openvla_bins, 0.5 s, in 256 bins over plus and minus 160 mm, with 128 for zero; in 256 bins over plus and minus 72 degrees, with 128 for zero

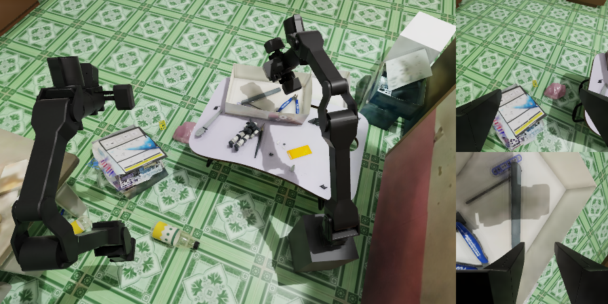R 166 -280 1007, -28 10 96, -41 -91 -2, 32. L -331 -157 763, -2 -35 94, 100 -5 0, 86. Camera 873, -1 -49 -87

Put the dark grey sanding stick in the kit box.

162 143 123 119 135 151 94 128 128 128 128 128 128 255
